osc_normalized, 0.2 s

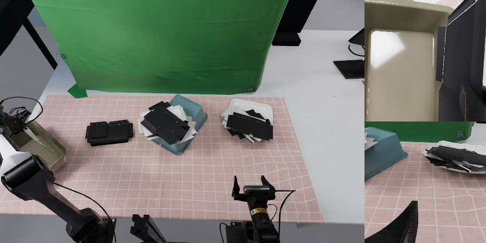R 174 -294 147, 95 1 -30, 2 -100 4, 100. L 347 629 210, 37 22 -90, 78 -59 18, 3. Camera -101 -39 941, 56 1 -83, 2 -100 0

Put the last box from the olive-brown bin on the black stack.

[0.000, 0.000, 0.000, 0.000, 0.000, 0.000, -1.00, 0.002, 0.000, 0.010, 0.000, -0.008, 0.004, 1.00]
